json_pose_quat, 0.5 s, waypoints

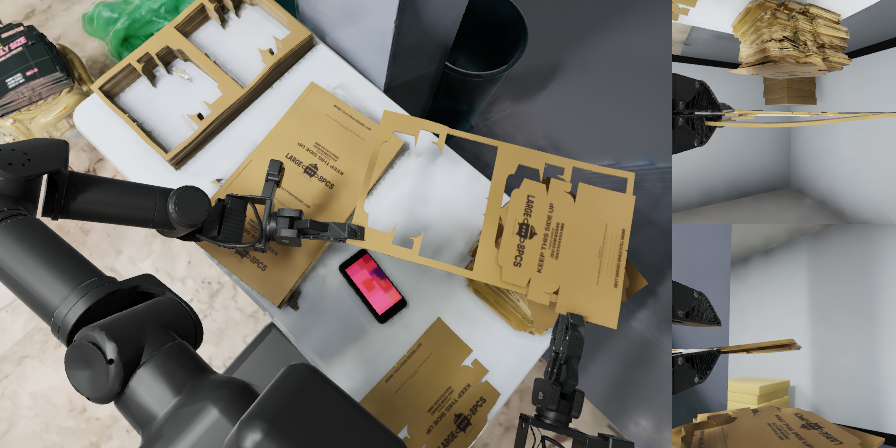R 483 -209 253, 88 46 8, 7 4 -100, 22. L 348 160 249, 61 -79 0, 0 0 100, 3. Camera 152 38 1095, 20 19 -96, 69 -73 0
{"right": {"position": [0.483, -0.209, 0.253], "rotation": [0.631, -0.579, 0.351, -0.379], "gripper": 0.022}, "left": {"position": [0.348, 0.160, 0.249], "rotation": [0.668, 0.670, 0.228, 0.228], "gripper": 0.003}}

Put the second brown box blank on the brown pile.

{"right": {"position": [0.488, -0.210, 0.256], "rotation": [0.617, -0.593, 0.359, -0.373], "gripper": 0.000}, "left": {"position": [0.348, 0.160, 0.250], "rotation": [0.668, 0.671, 0.226, 0.229], "gripper": 0.000}}
